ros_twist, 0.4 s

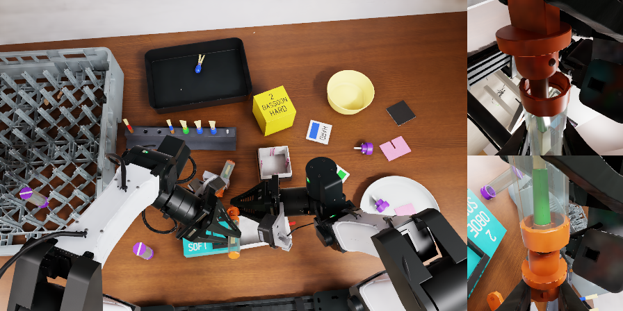R 214 -2 128, 7 98 -17, 51 11 85, 20. L 147 15 169, -47 -77 -44, 32 -61 73, 21. Camera 21 11 915, 36 -2 -93, -8 -100 -1

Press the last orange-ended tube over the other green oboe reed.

right_twist: {linear: {x: -0.002, y: 0.002, z: -0.002}, angular: {x: 0.00, y: 0.00, z: 0.00}}
right_gripper: {position: 0.016}
left_twist: {linear: {x: 0.009, y: 0.000, z: -0.005}, angular: {x: 0.00, y: -0.01, z: 0.00}}
left_gripper: {position: 0.000}
